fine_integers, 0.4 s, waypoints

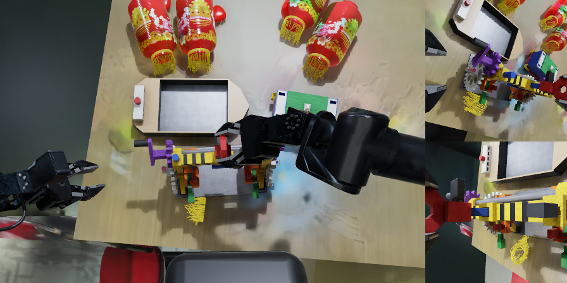R 353 -2 299, -3 70 -71, -100 -6 -2, 50. L 292 269 280, 25 -62 -74, -93 -37 -1, 36. Camera 155 20 1162, 24 0 -97, 0 -100 0
35337,-238,29918,-18314,17056,7288,5009,29178,26882,28050,21594,-14649,8361,3638

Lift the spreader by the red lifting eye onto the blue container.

35445,-182,32154,-18315,16960,7286,777,29186,26892,28050,21602,-14635,8357,3801
